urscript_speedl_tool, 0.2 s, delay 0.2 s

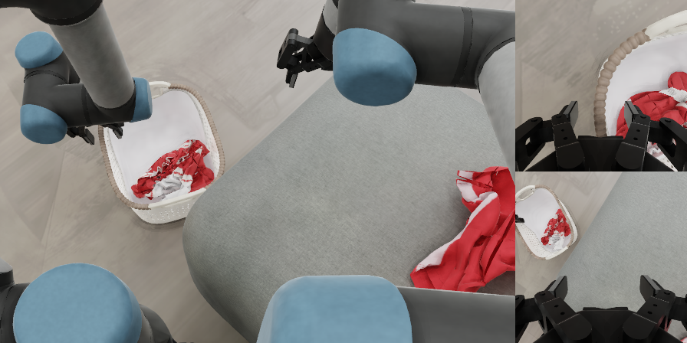R 92 654 509, -12 99 11, 98 14 -14, 85. L -341 1065 696, 18 98 2, 97 -18 13, 55. Camera 812, 0 87 49, 100 0 0

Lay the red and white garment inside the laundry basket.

speedl(in_tool([0.000, 0.000, 0.000, 0.00, 0.00, 0.00]), a=5) # right
rq_move(0) # right
speedl(in_tool([0.001, 0.000, -0.196, 0.01, -0.01, 0.00]), a=5) # left
rq_move(5) # left
